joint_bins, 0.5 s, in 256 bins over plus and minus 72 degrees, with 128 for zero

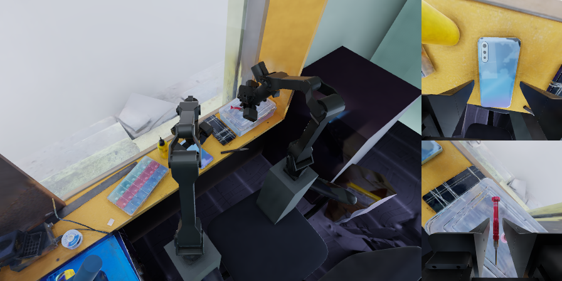R joints -12 87 52 -29 -20 -56, 346 -263 74, 47 26 -85, 70 -69 18, 23. L joints -35 119 88 -60 1 -46, 314 22 33, 0 -1 -100, 17 -98 1, 86. Camera -184 313 903, 46 -35 -82, -60 -80 0

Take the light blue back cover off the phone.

133 114 138 99 137 146 174 128 128 125 132 128 128 255
